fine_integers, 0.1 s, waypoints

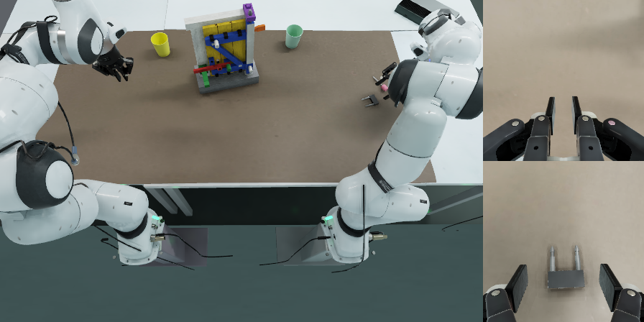R 509 -586 70, -16 62 -77, 97 24 -1, 73. L 451 424 235, 10 1 -100, 8 -100 0, 22. Camera -226 3 1034, 40 0 -92, -1 -100 0
50914,-58636,6979,-15641,-19967,-5545,7251,45066,42446,23469,-31295,-1244,-1503,2200

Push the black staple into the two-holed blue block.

50983,-58749,7020,-15651,-19932,-5621,7315,45066,42453,23467,-31335,-1068,-1577,2209
